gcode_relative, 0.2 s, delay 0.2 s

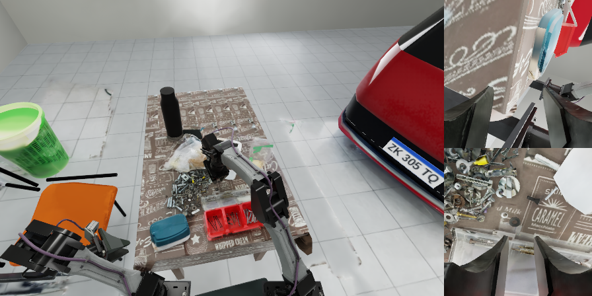R 426 38 63, 26 12 -96, 45 -89 1, 27. L 150 385 18, 58 -71 -41, 26 -31 91, 54. Camera -92 46 867, 66 -3 -75, 0 -100 3

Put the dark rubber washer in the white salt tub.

T1 G91 G1 X0.3 Y0.3 Z0.5 A0.0 B0.0 C0.0 S27.5
T2 G91 G1 X0.0 Y0.0 Z0.0 A0.0 B0.0 C0.0 S55.4
